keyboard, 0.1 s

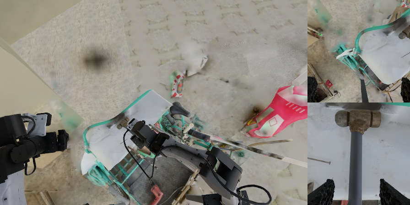R -103 854 268, -48 77 42, 66 0 75, 52. L -378 607 176, -6 88 48, 99 1 11, 94. Camera 916, -2 88 47, 100 2 0

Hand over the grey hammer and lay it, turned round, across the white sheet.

R> f5 x1
